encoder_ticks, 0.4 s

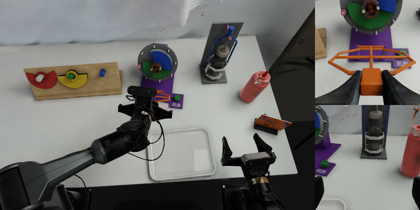R joints 3 0 0 11 20 -12, 179 -281 181, 97 8 -25, 9 -100 1, 100. L joints -60 92 -68 45 49 -75, 300 21 223, 71 -11 -69, -15 -99 0, 22. Camera -5 -8 871, 42 0 -91, -2 -100 -1
2084,2046,2050,2173,2279,1911,100,1364,3091,1277,2561,2604,1189,22

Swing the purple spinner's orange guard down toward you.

2084,2046,2050,2173,2279,1911,100,1331,3115,1372,2491,2565,1153,11
